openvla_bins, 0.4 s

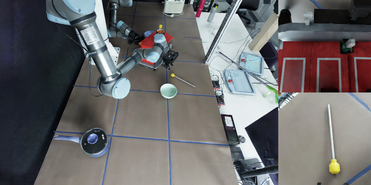R 263 -221 1258, 41 48 78, -61 78 -16, 39. L 53 -438 1357, 75 65 -13, 62 -64 45, 17. Camera 1024, 1 -57 -82

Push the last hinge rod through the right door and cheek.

130 132 133 120 124 126 113 128 128 128 128 128 128 0
